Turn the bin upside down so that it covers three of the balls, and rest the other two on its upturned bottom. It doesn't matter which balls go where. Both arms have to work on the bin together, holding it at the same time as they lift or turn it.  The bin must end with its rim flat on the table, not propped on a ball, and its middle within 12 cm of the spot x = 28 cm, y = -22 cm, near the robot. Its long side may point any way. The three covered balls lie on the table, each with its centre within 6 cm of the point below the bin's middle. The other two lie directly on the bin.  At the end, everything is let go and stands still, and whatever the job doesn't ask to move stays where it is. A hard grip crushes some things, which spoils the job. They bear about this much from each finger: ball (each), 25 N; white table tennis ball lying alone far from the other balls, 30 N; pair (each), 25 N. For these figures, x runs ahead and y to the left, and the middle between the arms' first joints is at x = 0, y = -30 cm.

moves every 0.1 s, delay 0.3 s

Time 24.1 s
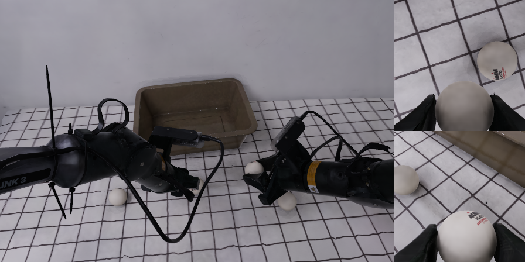C546 R526619333440561552565500576039 L484623326516593533595494470039

R505501498 L506517498502516504500
R505501498 L505518499500509503500
R505501498 L504517499499505502500
R505501498 L503515499499503502500
R504501499 L504512500499503501500
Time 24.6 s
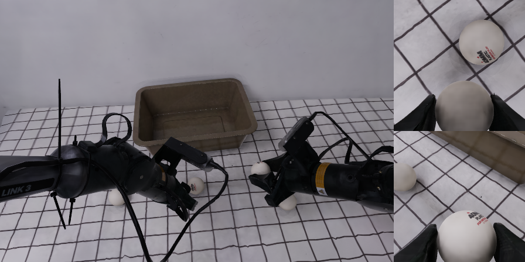C546 R528618332441561553567500575039 L485627324519593533583503444039

R502501499 L504511500
L505511501499501501500
L505510502
L505507501499500500514
L505504501500501499507
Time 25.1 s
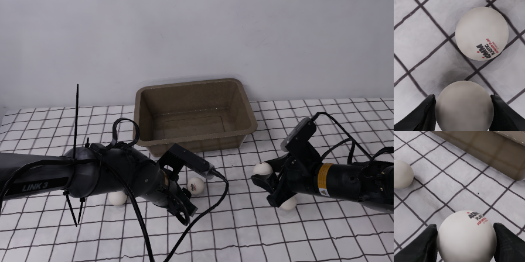C546 R530618331442561554567499574039 L485632324517594530581504441039

L505502502
L505502501
L505502502
L505502502
L504501502
